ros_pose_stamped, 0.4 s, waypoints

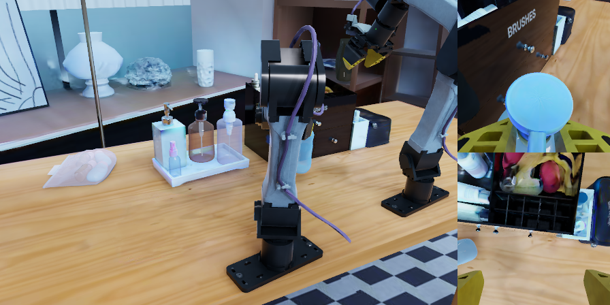R 278 -275 304, 49 3 -87, 2 -100 -2, 74. L 261 -53 155, 35 -86 -37, -92 -38 1, 24. Camera -445 618 503, 78 -48 -41, -53 -85 0
right_pose: {position: {x: 0.2782, y: -0.2751, z: 0.3042}, orientation: {x: -0.967, y: -0.006, z: -0.255, w: 0.013}}
right_gripper: {position: 0.0744}
left_pose: {position: {x: 0.2609, y: -0.0535, z: 0.1555}, orientation: {x: 0.690, y: -0.459, z: 0.462, w: 0.315}}
left_gripper: {position: 0.0238}

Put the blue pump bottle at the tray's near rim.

right_pose: {position: {x: 0.2780, y: -0.2753, z: 0.3042}, orientation: {x: -0.967, y: -0.006, z: -0.255, w: 0.012}}
left_pose: {position: {x: 0.2611, y: -0.0519, z: 0.1566}, orientation: {x: 0.694, y: -0.461, z: 0.457, w: 0.311}}
left_gripper: {position: 0.0000}
